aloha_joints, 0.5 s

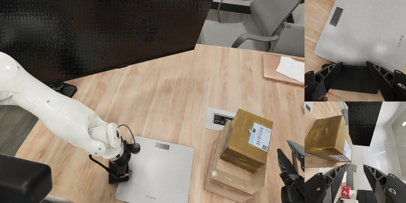R joints -124 -53 155 -100 -5 -53 46, 335 -503 319, 92 36 -13, 15 -3 99, 45. L joints -5 -76 38 -111 -115 33 30, 291 -44 34, 10 -22 -97, -92 -38 -1, 67. Camera 33 -205 839, 57 14 -81, 24 -97 0
[-0.093, -1.325, 0.667, -1.930, -2.014, 0.571, 0.518, 0.84, -2.157, -0.933, 2.704, -1.750, -0.079, -0.933, 0.804, 0.57]

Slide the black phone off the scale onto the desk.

[-0.086, -1.191, 0.698, -1.914, -1.895, 0.600, 0.254, 0.84, -2.157, -0.933, 2.704, -1.750, -0.079, -0.933, 0.804, 0.55]
